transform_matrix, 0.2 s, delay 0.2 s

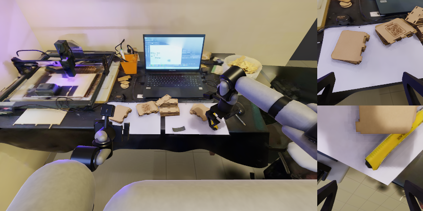R 503 -209 66, -1 1 -100, 51 -86 -1, 89. L 466 232 99, 85 -15 -50, -17 -99 0, 89. Base. Camera 63 60 624, 70 0 -72, 0 -100 0
right matrix: 0.861 0.509 -0.009 0.503 0.509 -0.861 0.009 -0.209 -0.004 -0.012 -1.000 0.066; gripper: 0.089
left matrix: 0.490 -0.170 0.855 0.466 -0.083 -0.985 -0.148 0.232 0.868 0.001 -0.497 0.099; gripper: 0.089
base: 0.000 0.000 0.000

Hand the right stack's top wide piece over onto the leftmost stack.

right matrix: 0.861 0.508 -0.010 0.503 0.508 -0.861 0.010 -0.209 -0.003 -0.014 -1.000 0.066
left matrix: 0.490 -0.169 0.855 0.466 -0.084 -0.986 -0.147 0.232 0.867 0.000 -0.498 0.099
base: 0.019 0.003 0.001
